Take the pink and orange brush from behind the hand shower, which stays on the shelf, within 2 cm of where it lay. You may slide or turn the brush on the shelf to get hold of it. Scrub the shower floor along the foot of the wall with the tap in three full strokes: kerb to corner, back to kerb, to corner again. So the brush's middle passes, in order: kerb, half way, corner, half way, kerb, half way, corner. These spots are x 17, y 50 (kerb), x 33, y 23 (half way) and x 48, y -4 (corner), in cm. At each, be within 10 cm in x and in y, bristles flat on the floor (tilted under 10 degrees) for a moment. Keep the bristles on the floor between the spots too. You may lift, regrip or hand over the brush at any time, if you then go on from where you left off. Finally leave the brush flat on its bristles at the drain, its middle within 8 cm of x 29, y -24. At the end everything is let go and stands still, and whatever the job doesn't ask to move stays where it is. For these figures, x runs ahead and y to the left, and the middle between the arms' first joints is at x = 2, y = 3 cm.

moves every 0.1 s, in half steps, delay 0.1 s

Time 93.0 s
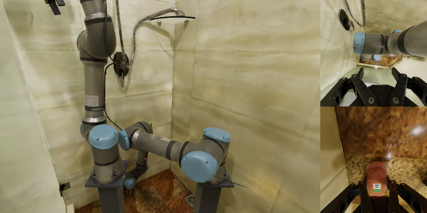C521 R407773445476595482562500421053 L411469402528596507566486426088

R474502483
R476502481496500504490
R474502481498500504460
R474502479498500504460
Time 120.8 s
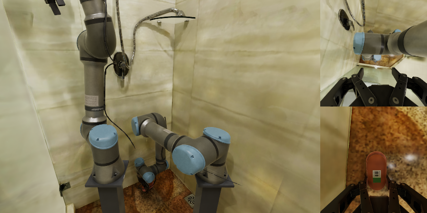C521 R471774481514599510558500418054 L411469402528596507566486426088

R527500515
R525498515502502496490
R527500515502504496490
R530500517504504496490
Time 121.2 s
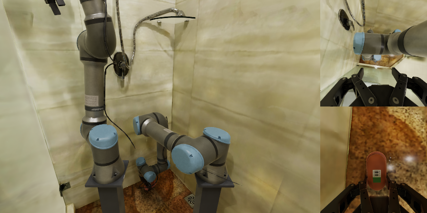C521 R476774484517598511557500418054 L411469402528596507566486426088

R530500517504502496490
R529498515502502496490
R528500517502502496490
R530500517502502496490
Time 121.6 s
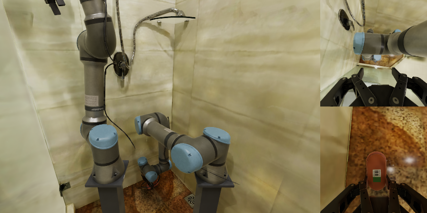C521 R481774487519597513555500417053 L411469402528596507566486426088

R527500515502502496490
R527498515502502496490
R527500515502502496490
R530500517503502494490
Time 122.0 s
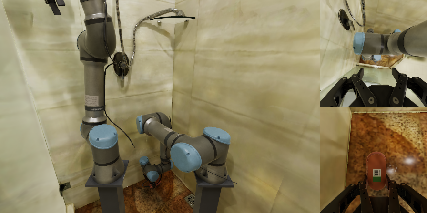C521 R486774490522597514554500416053 L411469402528596507566486426088

R528500517503502494490
R528500517502502496490
R528500517504502496490
R530500517
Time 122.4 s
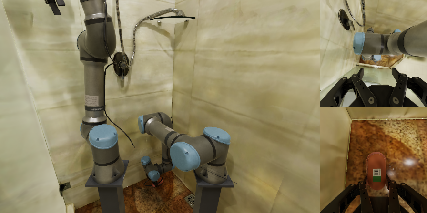C521 R491774492525596515553500415053 L411469402528596507566486426088

R527498515502502496490
R527498515502502496490
R527498515503502494490
R528500519503502494490
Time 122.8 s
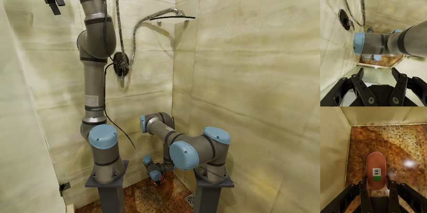C521 R496774495527595516552500415053 L411469402528596507566486426088

R528500519502502496490
R528500519502504496490
R530500517502504496490
R530500517503502494490
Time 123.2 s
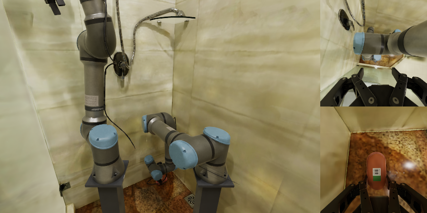C521 R501774498530594517551500414053 L411469402528596507566486426088

R525500515
R517498512
R509498507502502500490
R514498497502506496490
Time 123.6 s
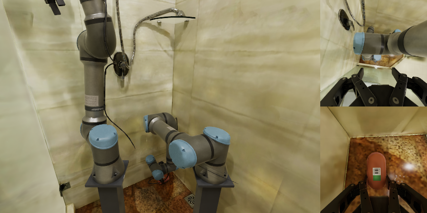C521 R505774500532593518550499413054 L411469402528596507566486426088

R520500486503508494490
R526500479503510494490
R525500476503510494490
R527498477503512494490
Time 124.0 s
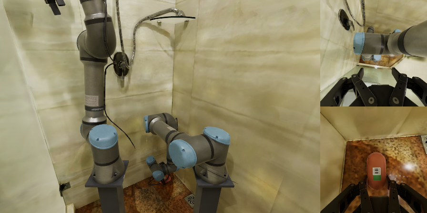C521 R509774498536592518546500411054 L411469402528596507566486426088

R527498477503510494490
R527498477503510494490
R522500482503508494490
R520500482503510494490
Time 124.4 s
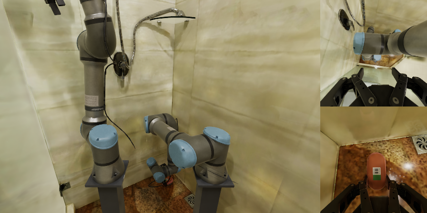C521 R513774494540590517540500408054 L411469402528596507566486426088

R522500480502508496490
R525500476502510496490
R527498477503508494490
R526498479503510494490
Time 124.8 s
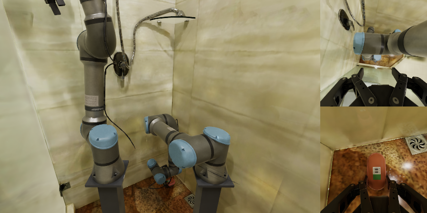C521 R517774491543589516535500406054 L411469402528596507566486426088

R527498477501508494490
R524500478500510496490
R520500482500508496490
R522500482502508496490
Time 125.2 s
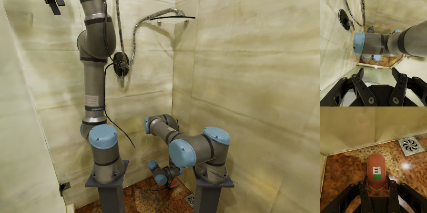C521 R522774487547587514529500404054 L411469402528596507566486426088

R524500478503508494490
R527498477501508494490
R527498477501508494490
R527498477501508494490
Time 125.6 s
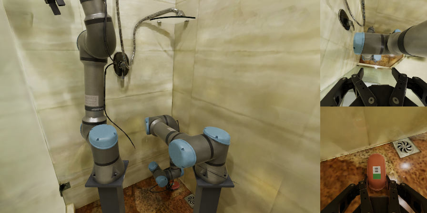C521 R526774483551585513525500403054 L411469402528596507566486426088

R526498479503510494490
R524498478501510494490
R520500482500508496490
R522500480500506496490
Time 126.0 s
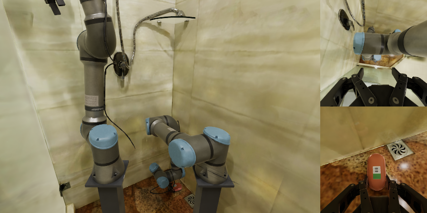C521 R531774479554583510519500402054 L411469402528596507566486426088

R524500480500506496490
R527498477501508494490
R524498478501510494490
R525498476501510494490
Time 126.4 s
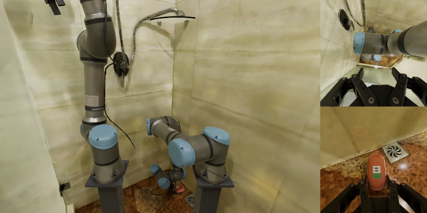C521 R535774476557582508515500401054 L411469402528596507566486426088

R527500477500508496490
R527500477500508496490
R522500480500506496490
R520498482500508496490
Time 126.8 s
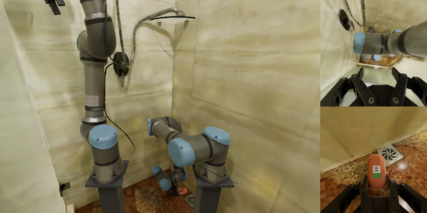C521 R539774472560580505509500400054 L411469402528596507566486426088

R522498480500508496490
R527498477501508494490
R527500477501508494490
R526498479501508494490
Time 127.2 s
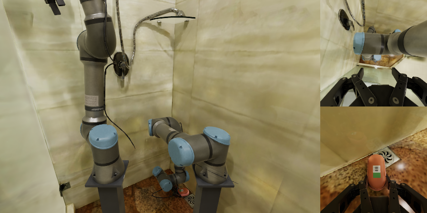C521 R543773468562578503505500400054 L411469402528596507566486426088

R527498477500508496490
R525498476500508496490
R520500482500506496490
R518500484500506496490
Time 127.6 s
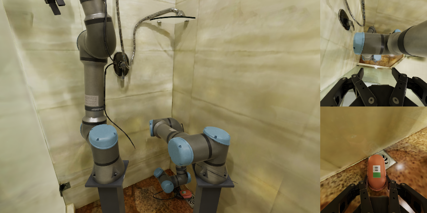C521 R548773464564577500500500400054 L411469402528596507566486426088

R518498484498506496490
R518498484498506496490
R518498486500506496490
R515500490
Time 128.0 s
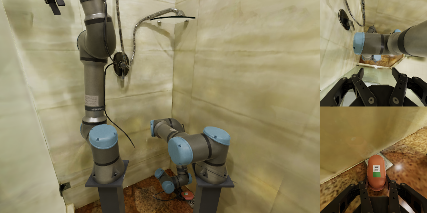C521 R551773461566575497496499400054 L411469402528596507566486426088

R513500489500504498490
R511498491
R509498489498504498490
R509498491
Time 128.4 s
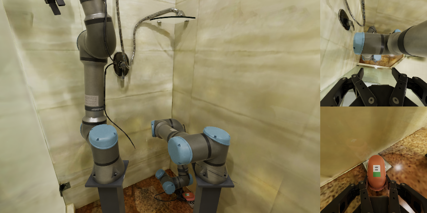C521 R553773460567574496494500400054 L411469402528596507566486426088

R509500493500504498490
R509500495
R507498495
R507498495500502498490
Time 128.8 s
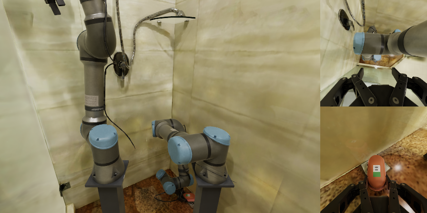C521 R555773458568574494492500400054 L411469402528596507566486426088

R507498495
R506500497
R504500498
R504500498500502498490
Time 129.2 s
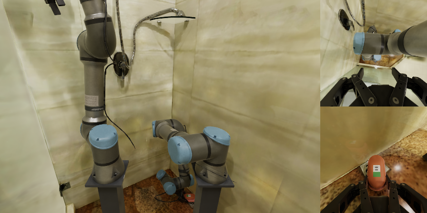C521 R556773457568573494491499400054 L411469402528596507566486426088

R504498498
R504498496
R504498498
R504500496
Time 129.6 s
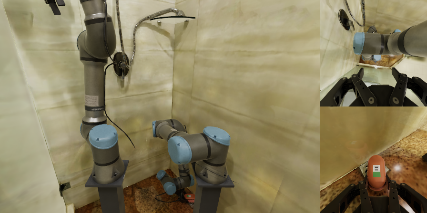C521 R556773457569572493491500400054 L411469402528596507566486426088

R504500496500502500490
R504500496
R504498496500504498490
hold
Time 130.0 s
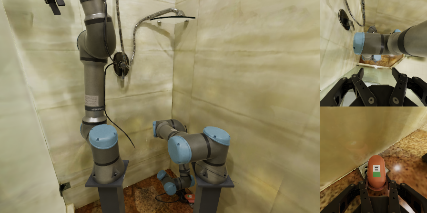C521 R557773456569572493490500401054 L411469402528596507566486426088

hold
hold
hold
hold
hold
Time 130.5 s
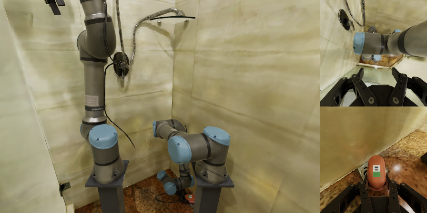C521 R558773455569572492489500401054 L411469402528596507566486426088

hold
hold
hold
R500500500500500500526
R500500500500500500526
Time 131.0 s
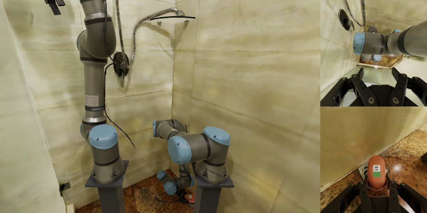C521 R558773456569572492489500401054 L411469402528596507566486426088

R500500500500500500526
R500500500500500500521
R500500500500500500509
hold
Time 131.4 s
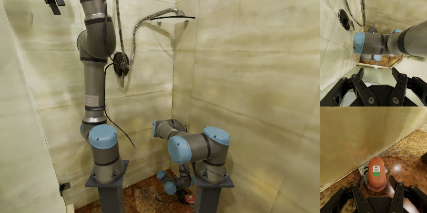C521 R558773456569572492489500401079 L411469402528596507566486426088

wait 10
R496490500
R492478501
R488470499
R488470499
R488470499
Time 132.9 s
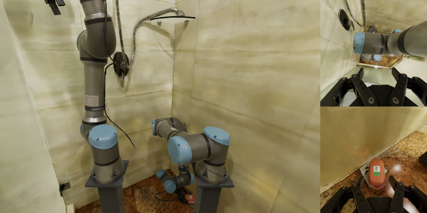C521 R556769456569572492489500401079 L411469402528596507566486426088

R488468499
R488472499
R490472497
R490472499
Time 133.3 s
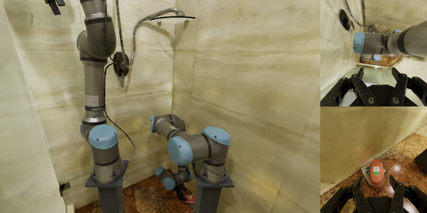C521 R554764457569572492489500401079 L411469402528596507566486426088

R488468499
R488470499
R488470497
R488470497
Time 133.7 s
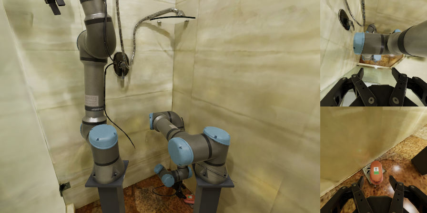C521 R552758457569572492489500401079 L411469402528596507566486426088

R488472499
R494484499
R498494498
hold
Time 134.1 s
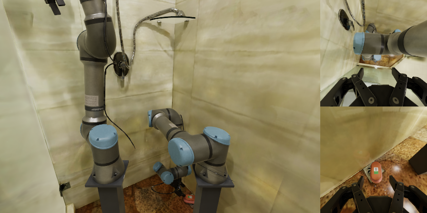C521 R550754457569572492489500401079 L411469402528596507566486426088

hold
hold
hold
hold
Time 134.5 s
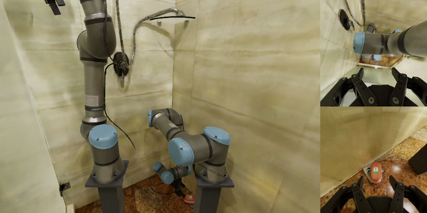C521 R550754457569572492489500401079 L411469402528596507566486426088

hold
hold
hold
hold
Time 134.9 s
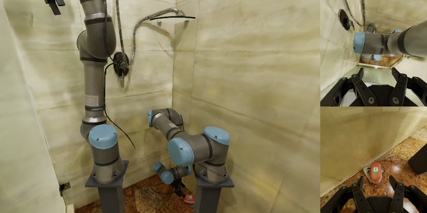C521 R550754457569572492489500401079 L411469402528596507566486426088

hold
hold
hold
hold
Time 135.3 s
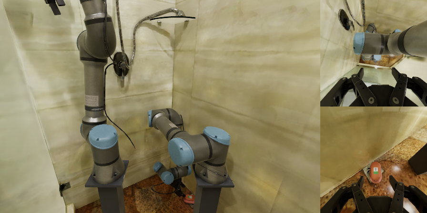C521 R550754457569572492489500401079 L411469402528596507566486426088

done
